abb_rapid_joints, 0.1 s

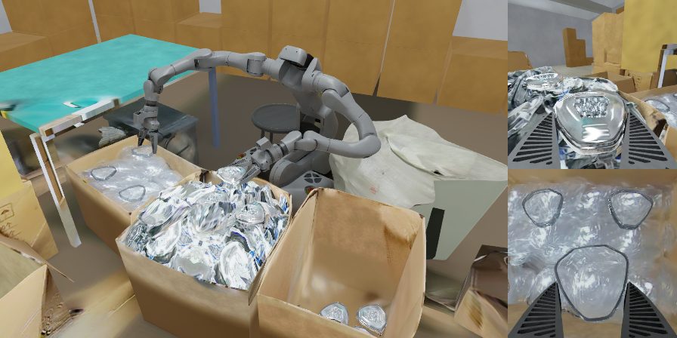R joints 50 -75 -110 -68 74 -60 25, 563 -554 469, 32 6 -95, 9 -100 -3, 113. L joints 59 57 27 -147 -49 21 44, 530 89 583, 94 -26 -22, -28 -96 -4, 118. Camera 1476 1079 1552, -61 -56 -56, -68 73 0
T_ROB_R: MoveAbsJ [49.6,-74.6,-109.6,-68.3,73.9,-60.1,25.2], vmax, fine, tool0;
T_ROB_R: g_MoveTo 113.0;
T_ROB_L: MoveAbsJ [59.5,57.0,26.8,-147.4,-49.3,20.6,43.6], vmax, fine, tool0;
T_ROB_L: g_MoveTo 117.9;

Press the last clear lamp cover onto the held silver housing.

T_ROB_R: MoveAbsJ [50.7,-77.3,-108.0,-74.3,79.6,-62.8,18.1], vmax, fine, tool0;
T_ROB_R: g_MoveTo 98.1;
T_ROB_L: MoveAbsJ [59.1,55.9,27.3,-147.2,-47.3,21.7,43.8], vmax, fine, tool0;
T_ROB_L: g_MoveTo 77.2;
